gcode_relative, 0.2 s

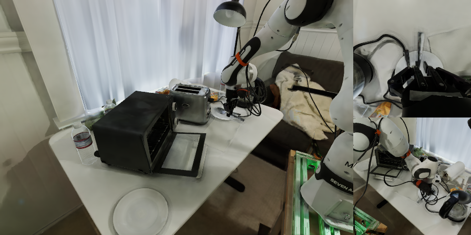R 435 -420 25, -6 2 -100, 25 97 0, 22. Camera 230 553 563, 44 -73 -52, -85 -52 2

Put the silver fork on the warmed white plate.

G91 G1 X0.1 Y-0.5 Z0.7 A0.0 B0.0 C0.0 S21.2
